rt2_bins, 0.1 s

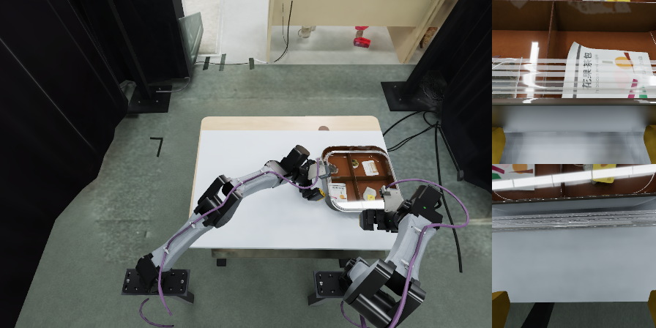R 177 -414 115, 33 1 -94, -1 -100 -1, 92. L 357 -264 26, -1 -84 -54, -100 -2 5, 92. Camera -131 5 982, 51 2 -86, 1 -100 -1

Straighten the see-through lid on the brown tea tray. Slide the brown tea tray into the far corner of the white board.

0 128 128 128 128 128 128 1 128 128 128 128 128 127 0
